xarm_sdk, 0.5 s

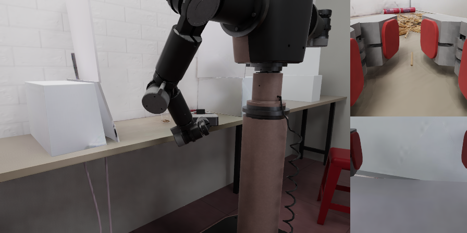R 420 -416 311, 31 1 -95, -95 0 -31, 106. L 433 -93 28, 73 -68 -6, -68 -74 -1, 25. Camera -456 808 258, 76 -62 -19, -64 -77 0
right.set_servo_cartesian([420.0, -415.9, 310.7, -161.9, 0.4, -89.6])
right.set_gripper_position(848)
left.set_servo_cartesian([432.9, -92.8, 27.9, -169.4, -86.2, -53.3])
left.set_gripper_position(199)

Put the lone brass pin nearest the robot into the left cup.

right.set_servo_cartesian([419.4, -417.1, 308.9, -161.9, 0.3, -89.6])
right.set_gripper_position(850)
left.set_servo_cartesian([432.0, -92.1, 24.5, -164.7, -85.8, -58.0])
left.set_gripper_position(179)
